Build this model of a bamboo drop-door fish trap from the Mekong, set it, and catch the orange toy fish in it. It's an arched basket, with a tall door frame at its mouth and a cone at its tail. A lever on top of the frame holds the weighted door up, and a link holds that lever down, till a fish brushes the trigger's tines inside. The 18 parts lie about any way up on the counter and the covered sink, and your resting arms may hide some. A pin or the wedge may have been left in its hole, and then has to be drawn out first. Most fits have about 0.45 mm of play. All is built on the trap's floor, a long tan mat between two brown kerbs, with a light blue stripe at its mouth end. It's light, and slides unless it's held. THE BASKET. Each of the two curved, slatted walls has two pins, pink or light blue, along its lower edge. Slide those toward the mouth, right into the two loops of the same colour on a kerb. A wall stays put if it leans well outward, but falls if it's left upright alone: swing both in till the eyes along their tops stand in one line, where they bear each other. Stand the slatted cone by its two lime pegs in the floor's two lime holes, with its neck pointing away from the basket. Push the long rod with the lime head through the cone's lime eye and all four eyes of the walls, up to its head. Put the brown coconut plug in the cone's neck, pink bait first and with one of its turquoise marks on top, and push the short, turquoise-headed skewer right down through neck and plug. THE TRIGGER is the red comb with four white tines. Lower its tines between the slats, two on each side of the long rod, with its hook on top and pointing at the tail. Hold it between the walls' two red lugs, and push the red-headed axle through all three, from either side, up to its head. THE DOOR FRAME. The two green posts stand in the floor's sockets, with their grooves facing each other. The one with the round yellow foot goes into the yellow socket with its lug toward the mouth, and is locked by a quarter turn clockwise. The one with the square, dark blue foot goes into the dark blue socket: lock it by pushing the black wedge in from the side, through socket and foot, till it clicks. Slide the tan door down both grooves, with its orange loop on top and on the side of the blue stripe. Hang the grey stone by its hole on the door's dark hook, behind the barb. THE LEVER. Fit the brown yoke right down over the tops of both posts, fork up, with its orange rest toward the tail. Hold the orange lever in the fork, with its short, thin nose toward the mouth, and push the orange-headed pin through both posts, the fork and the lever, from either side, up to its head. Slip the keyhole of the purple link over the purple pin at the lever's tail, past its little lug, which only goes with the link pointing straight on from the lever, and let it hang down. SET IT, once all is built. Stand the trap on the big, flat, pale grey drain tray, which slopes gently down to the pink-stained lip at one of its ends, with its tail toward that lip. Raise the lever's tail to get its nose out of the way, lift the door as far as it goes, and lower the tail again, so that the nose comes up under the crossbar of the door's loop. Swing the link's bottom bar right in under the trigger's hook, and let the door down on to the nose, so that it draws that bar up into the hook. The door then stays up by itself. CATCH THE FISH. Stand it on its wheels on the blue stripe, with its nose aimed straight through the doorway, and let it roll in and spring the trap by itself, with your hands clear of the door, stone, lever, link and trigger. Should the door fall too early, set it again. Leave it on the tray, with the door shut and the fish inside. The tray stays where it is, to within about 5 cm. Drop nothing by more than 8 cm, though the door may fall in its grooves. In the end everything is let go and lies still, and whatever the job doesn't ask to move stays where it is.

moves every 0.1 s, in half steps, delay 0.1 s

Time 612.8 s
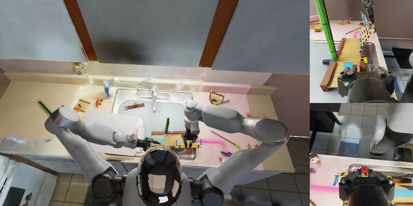C558 R551772338500593463400499498017e615662320 L512797349586550501502498400036e392685342

L514508499
L512506500
L506504499
hold
L498500502502498500464
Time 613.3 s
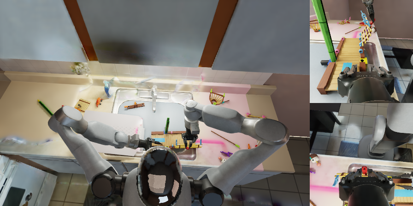C558 R551772338500593463400499498017e615662320 L514798349586550501502498400036e394686345

L498500502502498500464
L500500498500500500474
L500500498498500500481
L500500498500500500481
L500500498500500500481
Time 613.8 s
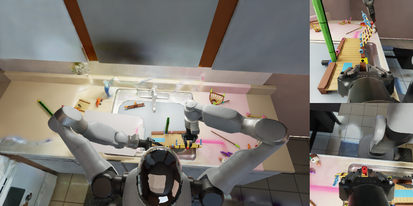C558 R551772338500593463400499498017e615662320 L514798350587550502503498400020e393687344

hold
hold
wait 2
R500504500
R500506500
R500508500
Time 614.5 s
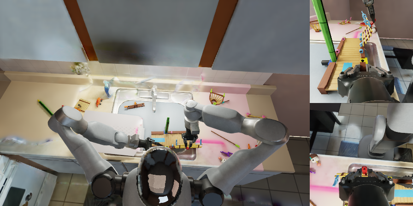C558 R551772338500593463400499498017e615662321 L514798350587550502503498400020e393687344

R498508500
R494506499
R488502500
R490502500
R490500500
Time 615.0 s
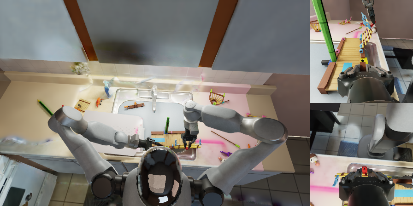C558 R550774338500593463400499499017e614663322 L514798350587550502503498400020e393687344

R487500498
R490500500
R490502500
R487502498
R489500498
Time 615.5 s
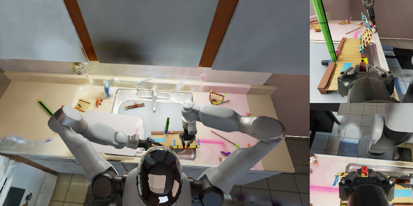C558 R548774338500593463400499499017e613662323 L514798350587550502503498400020e393687344

R489500498
R487500498
R485500499
R484500501
R486500501
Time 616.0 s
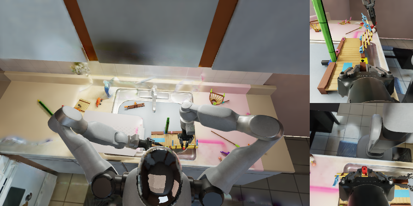C558 R545774338500593463400499499017e611662325 L514798350587550502503498400020e393687344

R486500501
R488500500
R490500500
R494500501e501508506
R494500501e503508506
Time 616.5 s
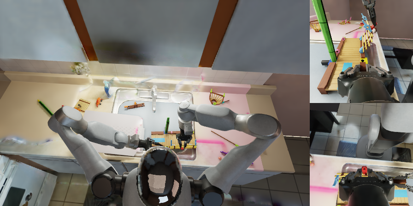C558 R543774338500593463400500498017e609661326 L514798350587550502503498400020e393687344

R494500501
R494500501
R494498501
R494498501
R494498501
R496500501
R498500500
R502498500
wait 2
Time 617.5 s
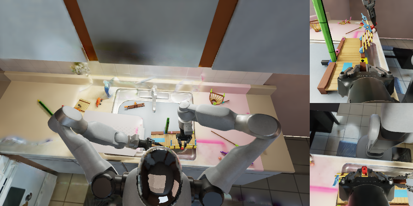C558 R543774338500593463400499498017e610662326 L514798350586550502503498400020e393687344

hold
hold
R501504496506500499490
R500506492512500500490
R502508487515498501490
R502508487515498501490
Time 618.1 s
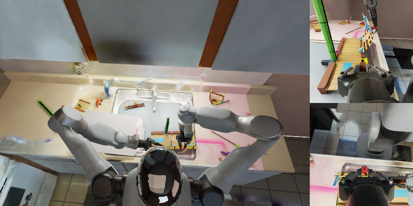C558 R543775337500595468400499498017e612662324 L514798350586550502503498400020e393687344

R500506490512500500490
R502506489512500500490
R502508489512500500490
R501506494508500500490
R501502496
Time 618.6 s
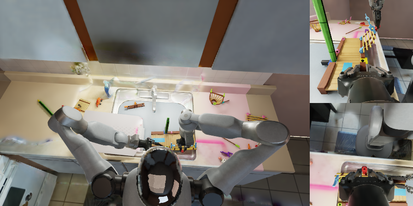C558 R543776334499598478400499498017e615662320 L514798350586550502503498400020e393687344

hold
hold
hold
R502500500500500498519
R502500500500500498519
R502500500500498500517
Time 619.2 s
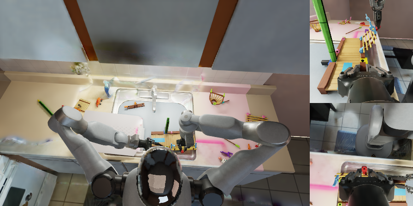C558 R543777334499598479400499498024e616662319 L514798350586550502503498400020e393687344

R502500502502498500505
hold
hold
hold
R501484504
R499470506
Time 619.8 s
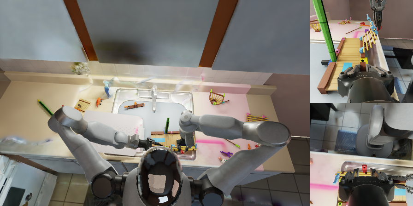C558 R544776334499598479400499498035e616662319 L514798350586550502503498400020e393687344

R501456516498506500500
R506450519496510503500
R513454526495518505500
R517460525493526507500e516490464
R521470525489532508500e516496466
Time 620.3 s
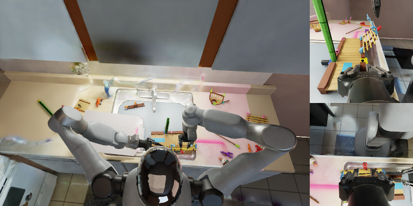C558 R545766337495597475400497506035e618659313 L514798350586550502503498400020e393687344

R527478525487536509500
R529482525485536509500
R527482525485538509500
R527484525488538510500
R527484525488538510500e513500471
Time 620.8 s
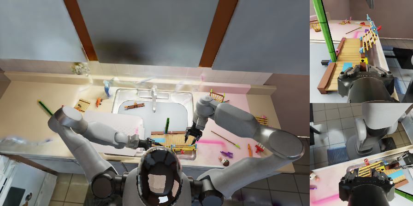C558 R550760341479592467407492537035e623661307 L514798350586550502503498400020e393687344

R527482523485538509500e505494475
R529482525485536507500
R529484525485536509500
R529484525486538511500
R529484525487538509500e507498474
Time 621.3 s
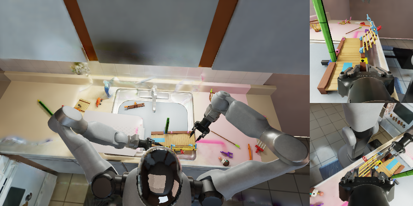C558 R556755346460585464425492565035e627663301 L514798350586550502503498400020e393687344

R531484523487538509500e502490477
R537490522489538506500
R542498518489538506500
R550508515491538506500
R555516512494540503500e510498455
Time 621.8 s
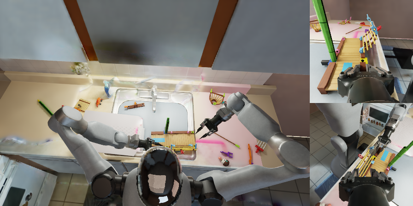C558 R564753351444578472451496587035e630665293 L514798350586550502503498400020e393687344

R561522509496540501500e503490451
R566526506495540497500
R564528506496540499500
R562528506496540501500
R564528506496542501500e498494456
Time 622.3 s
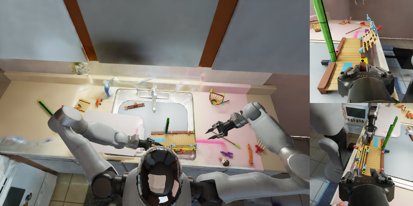C558 R579758354437577490484500599035e633666281 L514798350586550502503498400020e393687344

R566528506496542501500e489482463
R570528503495540497500
R568528505496540499500
R562520506496540499500
R560516505495540497500
